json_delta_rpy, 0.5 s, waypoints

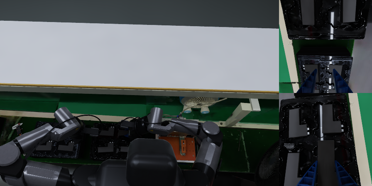R 290 88 179, -5 57 -82, 100 -1 -7, 31. L 248 341 228, 0 0 -100, -100 -2 0, 29. Camera 8 10 1363, 42 1 -91, 5 -100 1

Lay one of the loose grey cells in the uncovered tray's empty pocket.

{"right": {"position": {"x": 6.4, "y": -11.9, "z": -25.9}, "rotation": {"roll": -7.1, "pitch": -3.7, "yaw": 2.8}, "grip": 0.26}, "left": {"position": {"x": 0.1, "y": 0.3, "z": -0.1}, "rotation": {"roll": -0.1, "pitch": -0.1, "yaw": -0.1}, "grip": 0.29}}
